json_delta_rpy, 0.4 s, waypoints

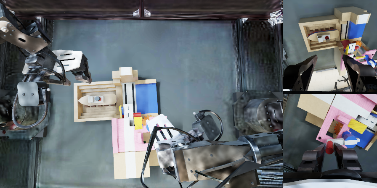R -76 -62 221, -1 0 -100, 87 50 -1, 16. L 90 181 234, -32 -22 -92, 3 -97 22, 58. Camera 0 1 699, 12 0 -99, 1 -100 0

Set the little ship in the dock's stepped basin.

{"right": {"position": {"x": 2.5, "y": 1.3, "z": 0.1}, "rotation": {"roll": -0.2, "pitch": -0.3, "yaw": -0.2}, "grip": 0.00}, "left": {"position": {"x": -14.7, "y": 35.6, "z": 118.4}, "rotation": {"roll": -14.5, "pitch": -14.3, "yaw": 1.9}, "grip": 0.96}}
